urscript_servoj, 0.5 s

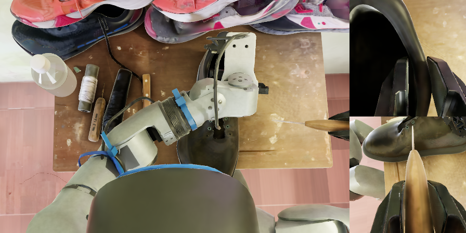R joints -13 -85 59 35 82 -50 92, 151 -273 150, 12 84 -52, 98 -20 -9, 20. L joints -58 -10 -54 31 -92 27 70, 281 -137 73, 50 -21 -84, -16 -97 15, 18. Camera 80 5 759, 17 -1 -98, -7 -100 0
servoj([-0.2243, -1.4887, 1.0308, 0.6030, 1.4257, -0.8698, 1.6028]) # right
rq_move(193) # right
servoj([-1.0162, -0.1757, -0.9408, 0.5412, -1.6072, 0.4663, 1.2221]) # left
rq_move(199) # left

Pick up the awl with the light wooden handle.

rq_move(255) # right
servoj([-1.0110, -0.0978, -0.8625, 0.3738, -1.6858, 0.5144, 1.3255]) # left
rq_move(255) # left
